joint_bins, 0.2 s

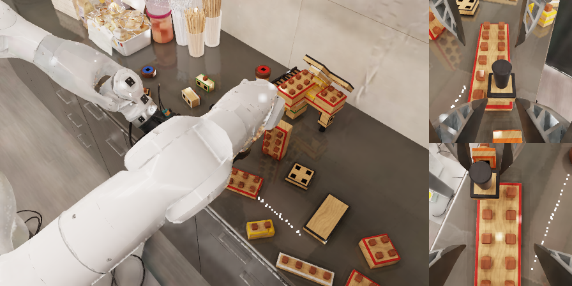R joints 24 -80 -61 -59 67 -9 64, 507 -85 60, -11 23 -97, 92 40 -1, 74. L joints -12 -46 33 -104 -87 18 -9, 455 -7 55, 28 -65 -70, -91 -40 0, 30. Camera 133 -458 807, 42 46 -78, 74 -67 0

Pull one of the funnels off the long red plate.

127 127 128 128 128 128 128 251 128 128 128 128 128 128 128 0
